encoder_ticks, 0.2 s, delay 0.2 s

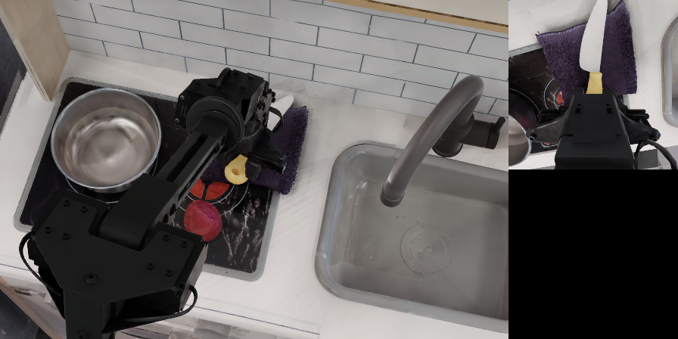R joints -6 23 14 2 52 5, 342 -30 38, -1 1 -100, -22 -97 -1, 26. Camera 5 -131 848, 38 10 -92, 25 -97 0
1985,2311,2212,2076,2644,2108,26

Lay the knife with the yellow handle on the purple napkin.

1985,2311,2212,2076,2643,2108,37
